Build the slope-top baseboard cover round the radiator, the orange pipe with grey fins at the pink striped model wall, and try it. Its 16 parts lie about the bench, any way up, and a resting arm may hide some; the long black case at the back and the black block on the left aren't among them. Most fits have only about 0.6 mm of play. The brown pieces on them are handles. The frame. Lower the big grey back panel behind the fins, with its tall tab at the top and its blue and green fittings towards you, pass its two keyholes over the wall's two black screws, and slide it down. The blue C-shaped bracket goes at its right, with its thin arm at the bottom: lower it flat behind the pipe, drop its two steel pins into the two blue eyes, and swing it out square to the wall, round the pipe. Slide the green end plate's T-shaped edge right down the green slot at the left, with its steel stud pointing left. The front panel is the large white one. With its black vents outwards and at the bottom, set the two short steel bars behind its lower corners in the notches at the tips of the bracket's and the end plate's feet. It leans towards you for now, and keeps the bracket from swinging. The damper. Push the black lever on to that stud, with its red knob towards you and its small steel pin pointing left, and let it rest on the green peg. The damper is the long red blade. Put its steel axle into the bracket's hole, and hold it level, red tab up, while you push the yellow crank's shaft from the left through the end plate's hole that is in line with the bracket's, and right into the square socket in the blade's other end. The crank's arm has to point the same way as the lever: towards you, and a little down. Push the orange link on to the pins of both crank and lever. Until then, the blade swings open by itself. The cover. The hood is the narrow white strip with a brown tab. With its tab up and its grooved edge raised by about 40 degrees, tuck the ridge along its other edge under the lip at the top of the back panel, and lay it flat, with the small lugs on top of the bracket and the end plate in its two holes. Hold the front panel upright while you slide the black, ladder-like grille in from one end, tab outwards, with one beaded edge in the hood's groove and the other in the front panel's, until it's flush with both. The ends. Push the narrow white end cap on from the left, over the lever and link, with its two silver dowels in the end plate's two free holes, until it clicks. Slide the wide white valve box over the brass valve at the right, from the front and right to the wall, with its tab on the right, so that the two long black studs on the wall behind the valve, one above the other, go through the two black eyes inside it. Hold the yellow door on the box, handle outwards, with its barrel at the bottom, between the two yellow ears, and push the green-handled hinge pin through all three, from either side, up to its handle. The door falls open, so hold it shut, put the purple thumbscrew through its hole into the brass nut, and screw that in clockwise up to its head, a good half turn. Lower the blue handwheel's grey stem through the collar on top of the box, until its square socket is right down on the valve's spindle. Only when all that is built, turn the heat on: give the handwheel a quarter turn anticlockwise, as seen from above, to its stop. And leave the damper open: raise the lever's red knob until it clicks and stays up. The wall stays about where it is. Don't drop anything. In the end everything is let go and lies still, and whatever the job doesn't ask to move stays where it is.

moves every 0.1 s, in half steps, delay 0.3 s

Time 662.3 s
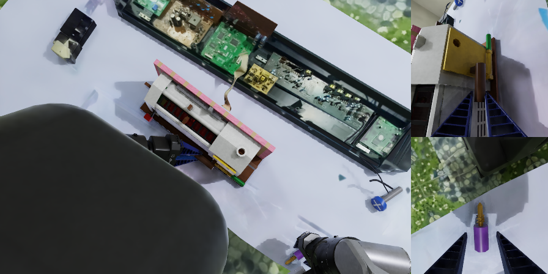C580 R562744213475595484447500585045e574617188 L498731279587549497458571443020e387651270

R497512495
R499510496
R499508498
R499506498
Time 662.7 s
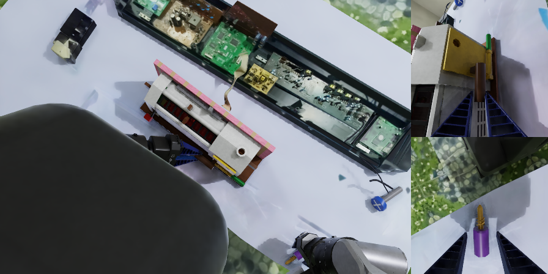C580 R562745213475595484447500585045e573618188 L498731279587549497458571443020e387651270

hold
R499502498499500498460
R499502498499500498460
R496500501501498502469
